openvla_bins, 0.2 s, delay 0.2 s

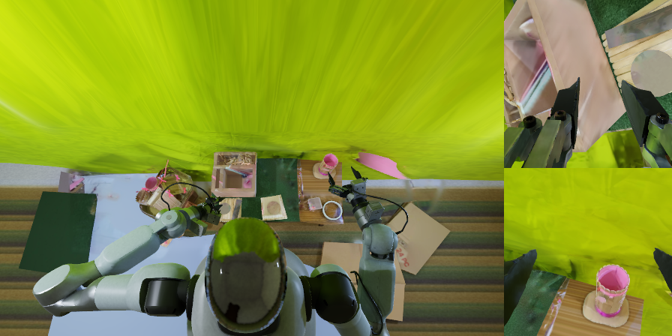R 343 7 1027, -22 -75 62, 97 -22 8, 92. L -131 149 1167, 49 -17 86, -34 87 36, 34. Camera 1243, -1 -37 -93

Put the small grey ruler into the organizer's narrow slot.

128 128 128 128 128 128 255 137 138 136 138 109 176 93
